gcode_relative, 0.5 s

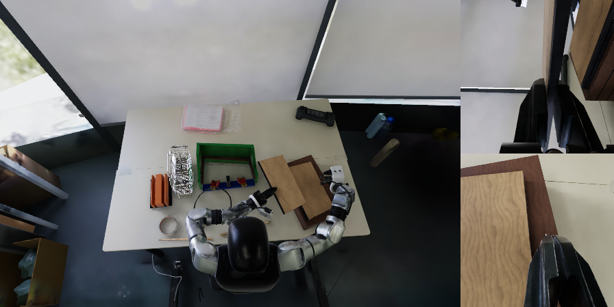R 353 -391 104, 74 10 -67, 12 -99 -1, 0. L 282 -139 158, 49 -87 1, 0 -2 -100, 6. Camera -99 42 1175, 49 0 -87, -3 -100 -2

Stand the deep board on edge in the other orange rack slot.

T1 G91 G1 X-1.0 Y-1.5 Z0.2 A0.1 B0.0 C-0.4 S0.0
T2 G91 G1 X8.9 Y32.5 Z44.3 A-1.9 B-0.4 C6.6 S0.0
